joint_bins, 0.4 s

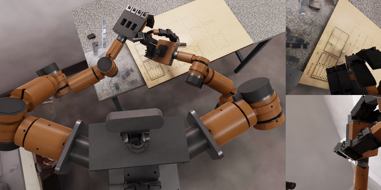R joints 122 -90 56 99 10 -54 -7, 502 -100 259, 21 51 83, 7 -86 51, 27, tips -97 -76 147, -97 -115 148, -63 -118 142, -37 -90 44, -19 -109 35. L joints -138 -94 -46 68 -114 31 -99, 518 -102 271, 6 -47 -88, 100 -4 9, 43, tips -96 77 147, -99 120 152, -75 137 148, -37 91 42, -19 109 34. Camera -159 -22 1264, 31 -1 -95, -9 -100 -1

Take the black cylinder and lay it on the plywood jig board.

128 128 128 128 128 128 128 43 128 128 128 128 128 128 128 128 128 128 128 128 128 128 128 127 130 127 139 113 133 144 71 128 128 128 128 128 128 128 128 128 128 128 128 128 128 128
